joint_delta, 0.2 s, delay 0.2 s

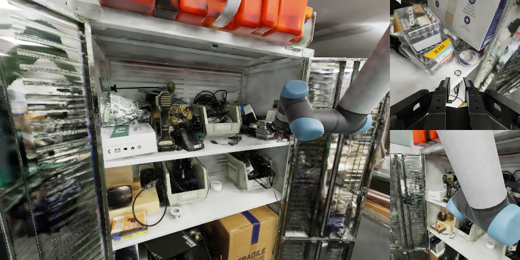R joints -207 -50 112 -197 -106 16, 648 -250 365, 48 -54 -69, -75 -66 -1, 20. Camera 183 437 527, 87 -45 -20, -45 -89 2

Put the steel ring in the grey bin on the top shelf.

R499503500501501500500
